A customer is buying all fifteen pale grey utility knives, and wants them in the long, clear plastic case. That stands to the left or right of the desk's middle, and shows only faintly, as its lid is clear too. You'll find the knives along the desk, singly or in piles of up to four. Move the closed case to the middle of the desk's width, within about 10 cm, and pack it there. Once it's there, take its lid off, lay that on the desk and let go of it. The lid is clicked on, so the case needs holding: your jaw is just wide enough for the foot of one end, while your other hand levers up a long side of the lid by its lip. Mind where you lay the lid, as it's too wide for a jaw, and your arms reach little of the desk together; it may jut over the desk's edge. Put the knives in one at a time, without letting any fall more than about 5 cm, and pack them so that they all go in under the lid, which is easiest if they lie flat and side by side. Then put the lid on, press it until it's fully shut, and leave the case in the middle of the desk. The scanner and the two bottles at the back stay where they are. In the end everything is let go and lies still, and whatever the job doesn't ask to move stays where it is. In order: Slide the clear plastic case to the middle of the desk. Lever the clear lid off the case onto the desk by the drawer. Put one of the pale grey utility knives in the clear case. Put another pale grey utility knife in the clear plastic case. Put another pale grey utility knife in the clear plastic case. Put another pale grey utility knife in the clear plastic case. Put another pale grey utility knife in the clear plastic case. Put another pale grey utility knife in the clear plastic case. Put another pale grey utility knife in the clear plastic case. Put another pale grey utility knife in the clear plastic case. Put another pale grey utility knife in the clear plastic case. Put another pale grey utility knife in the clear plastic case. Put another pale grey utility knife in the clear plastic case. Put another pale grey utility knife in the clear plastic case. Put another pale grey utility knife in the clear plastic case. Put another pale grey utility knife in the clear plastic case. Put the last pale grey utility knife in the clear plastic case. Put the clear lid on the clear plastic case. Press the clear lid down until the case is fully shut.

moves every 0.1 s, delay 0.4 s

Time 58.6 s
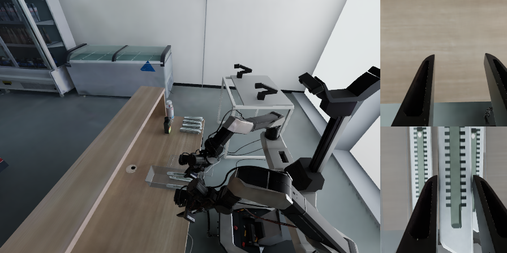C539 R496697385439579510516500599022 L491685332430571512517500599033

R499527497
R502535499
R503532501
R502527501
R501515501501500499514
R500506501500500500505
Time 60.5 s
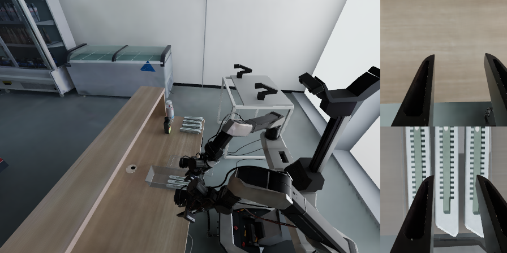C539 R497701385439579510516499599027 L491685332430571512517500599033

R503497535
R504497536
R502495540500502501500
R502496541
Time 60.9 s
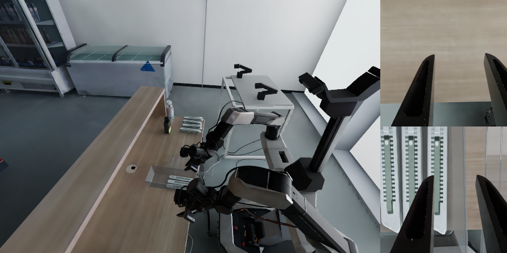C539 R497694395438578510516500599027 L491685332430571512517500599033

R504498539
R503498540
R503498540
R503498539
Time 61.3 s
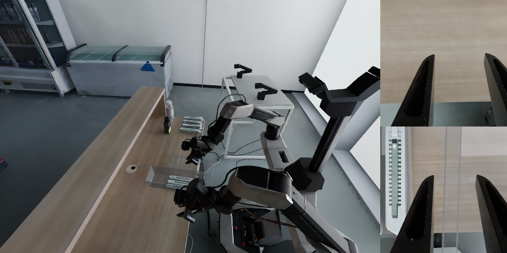C539 R498695408438578510516500599027 L491685332430571512517500599033

R503498540
R503498540
R503498539500502500500
R504498540500503500505
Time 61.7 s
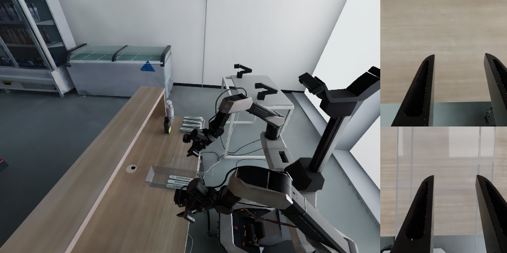C539 R500695422438578510516500599027 L491685332430571512517500599033

R504499540500502500505
R504499539
R504499540
R504499540
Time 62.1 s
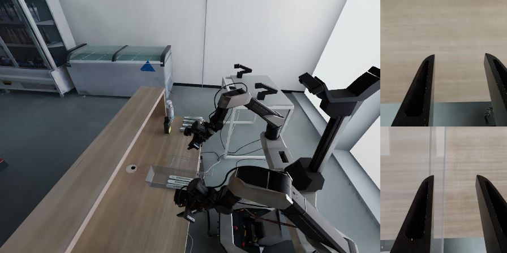C539 R501694436438578510517500599027 L491685332430571512517500599033

R503499539
R504499540
R504499541
R504500539
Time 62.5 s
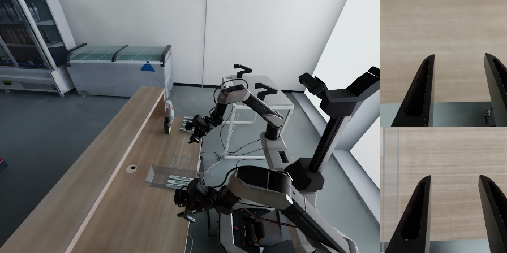C539 R502694450438578510517500599031 L491685332430571512517500599033

R504500540500502501500
R505500540
R505500540
R505501540
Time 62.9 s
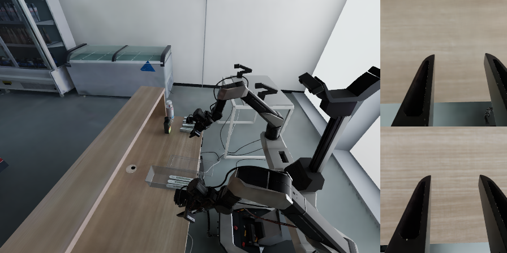C539 R503694462438578510517500599031 L491685332430571512517500599033

R504503539
R504503537
R503503525
R503508519
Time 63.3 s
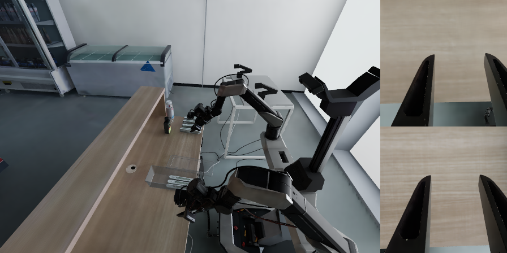C539 R505694478437577511517500599031 L491685332430571512517500599033

R503511515
R503512515
R504511515
R502508512
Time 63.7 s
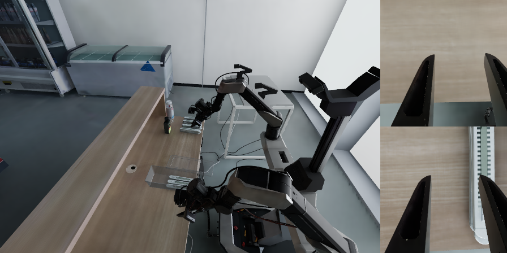C539 R506693489437576512518500598031 L491685332430571512517500599033

R502507510
R501506508
R501506508
R501506508
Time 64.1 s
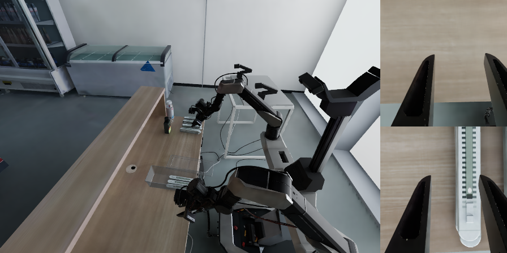C539 R507697494437577511518500598031 L491685332430571512517500599033

R501506508
R501505505
R501503502
R500502501
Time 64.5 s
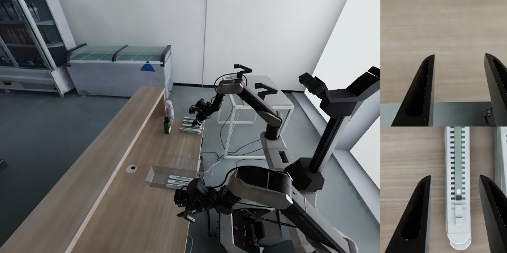C539 R507698496437577511518500598031 L491686332430571512517500599033

R500502501
R501502501
R501502501
hold
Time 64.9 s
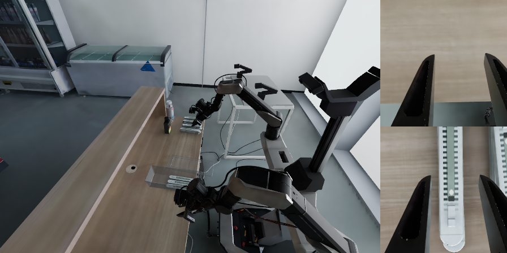C539 R507699498437577511518500598031 L491686332430571512517500599033

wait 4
R501508499500501501500
R504516498
R507525496
R508531495
R505527497
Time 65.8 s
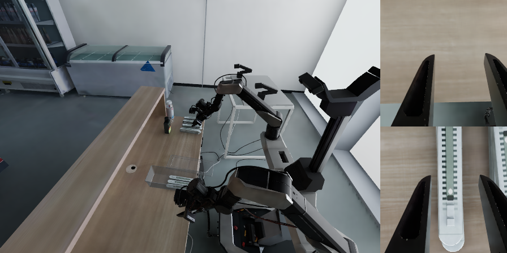C539 R507699498437577512518500598031 L491686332430571512517500599033

R503522497
R502513498500500499469
R501506498500500500469
R500501498500500500479
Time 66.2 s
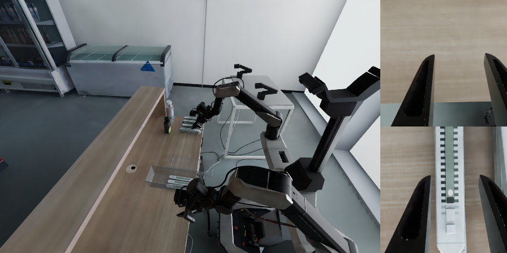C539 R508706498436576512519500598031 L491686332430571512517500599033

R501501498500500499479
R500501498500501499479
R499485495
R499469491
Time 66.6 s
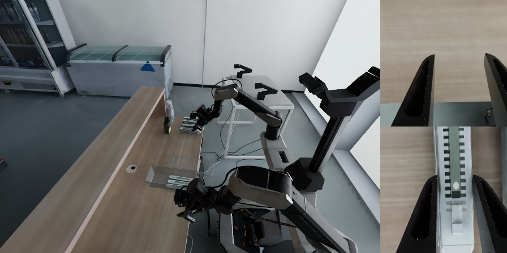C539 R509710498436576512519500598022 L491686332430571512517500599033

R495466478
R489466470501499503490
R491476465500498502490
R493481464
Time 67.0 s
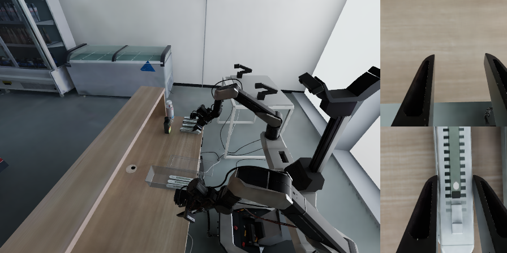C539 R510710497438578512520500598022 L491686332430571512517500599033

R493482464
R493483464
R493486462501498501490
R494489461
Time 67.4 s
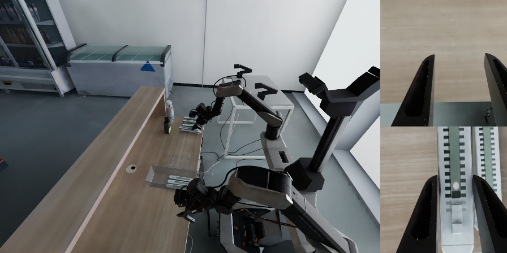C539 R507700487437577513520500598022 L491685332430571512517500599033

R495491462501499500490
R495493461502498500490
R494494459502498501490
R494495461502498501490
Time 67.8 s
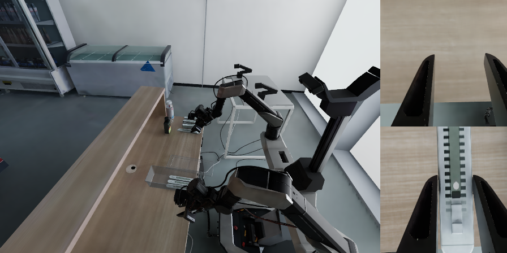C539 R505696475437577513520499598022 L491685332430571512517500599033

R494495460
R495497460502499500490
R495497461
R495498459502498500490
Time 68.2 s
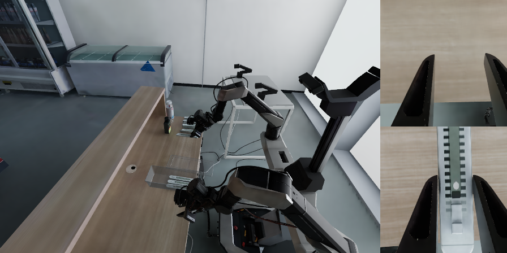C539 R504695461438577515519496598022 L491685332430571512517500599033

R495499460
R496499461502498500490
R496499461
R496499459502499500490
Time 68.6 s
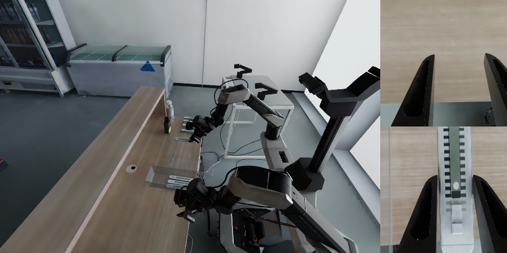C539 R502693449438576516519494598022 L491685332430571512517500599033

R495498461
R496499459502498500490
R496499460
R496500461502499500490
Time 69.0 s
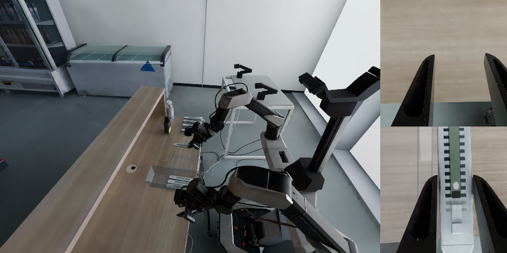C539 R501693435438576519519491598022 L491685332430571512517500599033

R496500460502498500490
R496500460502499499490
R497500462502499500490
R497501462
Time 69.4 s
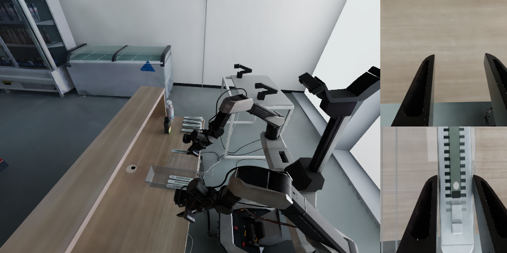C539 R499692421438576521518488598022 L491685332430571512517500599033

R498503466502499500490
R498503470
R498503477
R499506483
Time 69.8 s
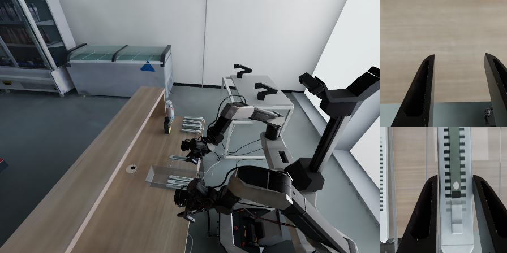C539 R498692409439576523518485597022 L491685332430571512517500599033

R499507487
R499507488
R500506489
R500505491
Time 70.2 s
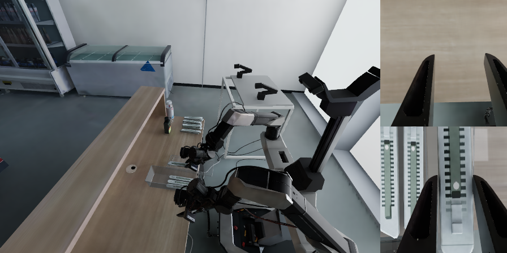C539 R497692398438575523517484597022 L491685332430571512517500599033

R500504492501500500490
R499504492
R499504491
R501503494
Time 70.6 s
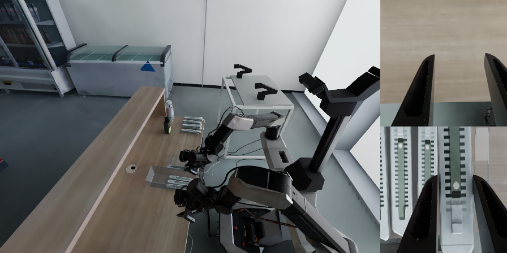C539 R496695394438575523517484597022 L491685332430571512517500599033

R501502496
R501499498
hold
R500498499
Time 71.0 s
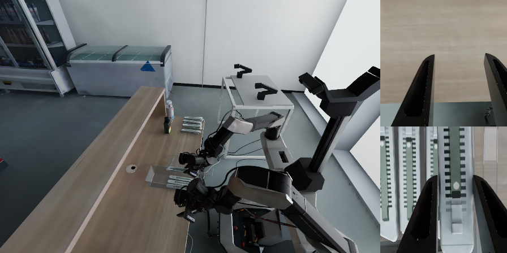C539 R496696392439575524517483597022 L491685332430571512517500599033

R500498499
R500498499
hold
hold
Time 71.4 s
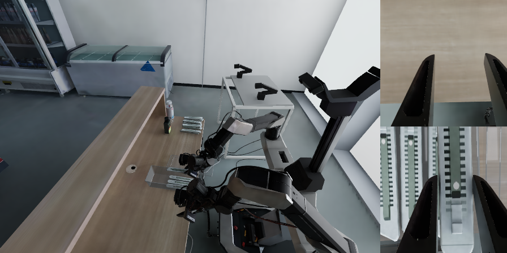C539 R496696391439575524517483597022 L491685332430571512517500599033

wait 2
R502508500500499499490
R503517499
R503527500
R503533501
R504533502
R503528503
R502517502500499499514
R501508502500499499505
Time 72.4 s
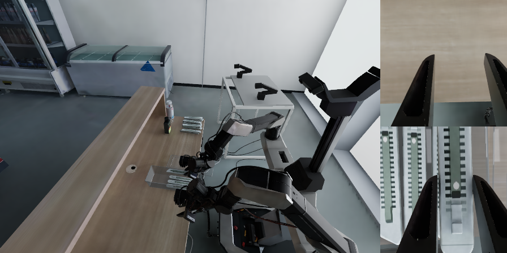C539 R496701390438575523517484597022 L491685332430571512517500599033

R501504503
R499501502
R499501502
R499501502
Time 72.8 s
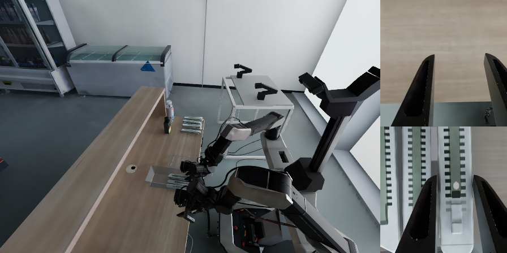C539 R497709390438575523516483597023 L491685332430571512517500599033

R499501502
R500483502
R500465501
R498453507
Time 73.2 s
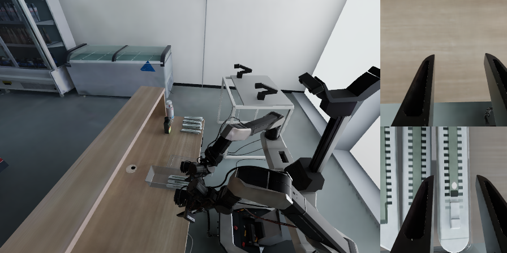C539 R497710390439575523516483597027 L491685332430571512517500599033

R497449512498500503500
R499466525497501502500
R500482536497501501500
R501492534
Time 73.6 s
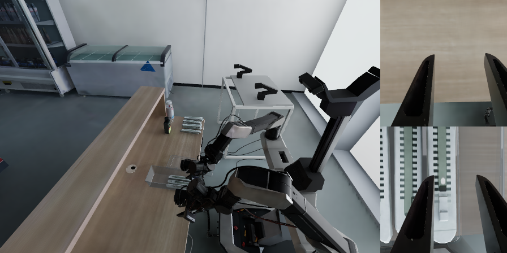C539 R498705392440577524515481597027 L491685332430571512517500599033

R502495535499502500500
R502496535
R503496537498501501500
R502495541498502501500
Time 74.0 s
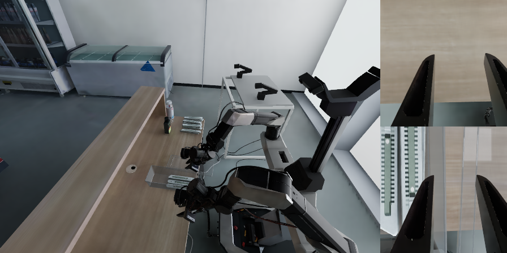C539 R498694400439576521515485598027 L491685332430571512517500599033

R503495541498501501500
R503496539
R502496540498502501500
R502497540
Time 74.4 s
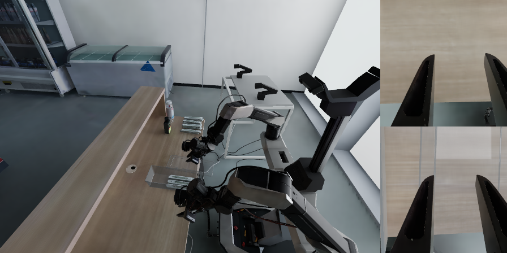C539 R499695413439577520515487598027 L491685332430571512517500599033

R503497540498502500500
R503497540498501500505
R503497541498501501505
R503497540
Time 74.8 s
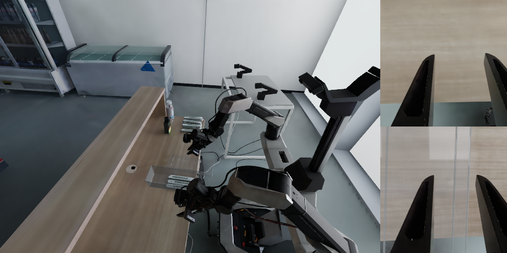C539 R500695427438577518516489598027 L491685332430571512517500599033

R503498540499502501500
R503498540498502501500
R503498540
R503498541499502500500
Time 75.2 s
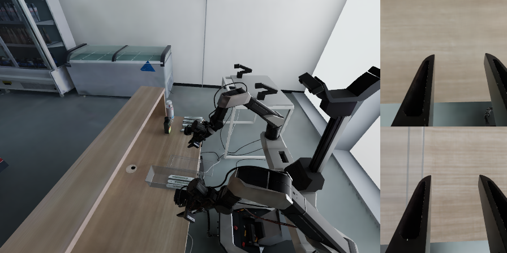C539 R501694439438577516515492599030 L491685332430571512517500599033

R503498541498501500500
R503499540
R503499541499502501500
R503499540498502501500
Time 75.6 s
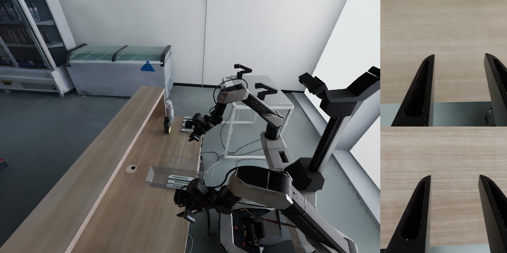C539 R502694455438577515516495599031 L491685332430571512517500599033

R504499539
R504500541499502500500
R503501539
R503502537499502500500
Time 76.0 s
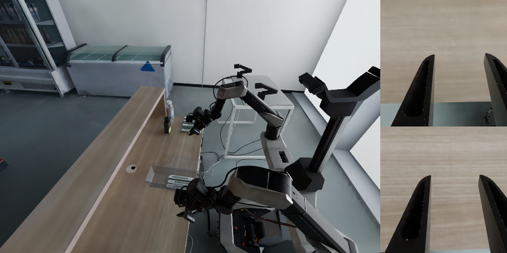C539 R503694470437577512516497599031 L491685332430571512517500599033

R502502525
R503507519
R502510516
R502511515
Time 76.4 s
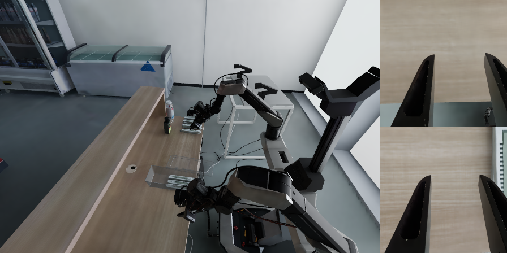C539 R504693484436576512517499599031 L491685332430571512517500599033

R503510514
R502508511499500500500
R501506509
R501506509
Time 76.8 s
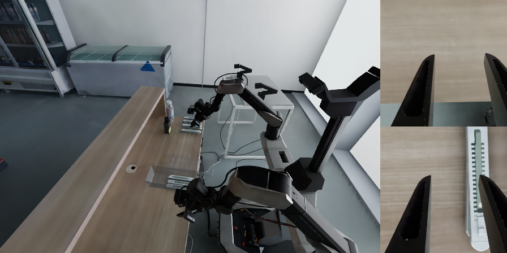C539 R505695491437577512518500598031 L491685332430571512517500599033

R500505508
R500505507
R501505506
R501504504
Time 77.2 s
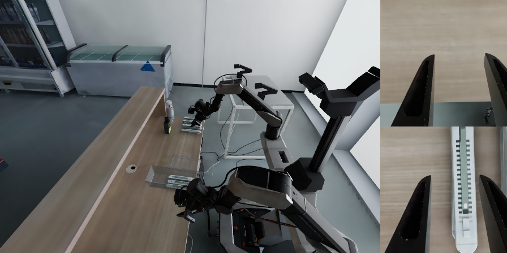C539 R505698495437577511518500598031 L491685332430571512517500599033

R500502502
hold
hold
hold
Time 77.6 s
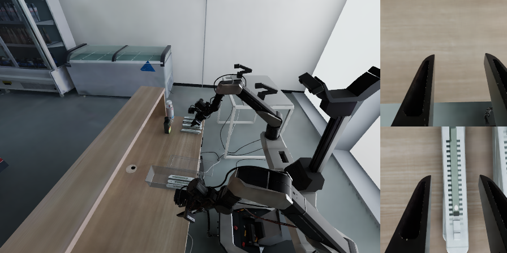C539 R506699497437577511518500598031 L491685332430571512517500599033

R506510499
R513519499500499500500
R518531498499498499500
R519538498
R513535499
R509530498
